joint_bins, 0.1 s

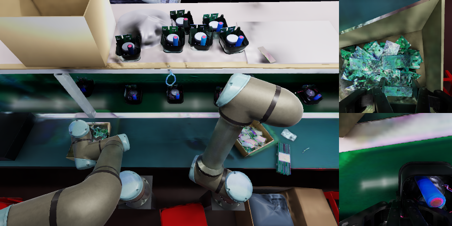R joints 63 -67 122 -164 -84 -17, 581 -341 31, 34 -4 -94, 13 99 0, 4. L joints 108 -105 152 -150 -76 -55, 227 515 66, 11 29 -95, -97 25 -3, 56. Camera -126 37 1038, 50 2 -86, 2 -100 -2

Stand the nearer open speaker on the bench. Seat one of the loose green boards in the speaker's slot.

128 126 128 130 128 128 0 128 124 126 134 128 128 155
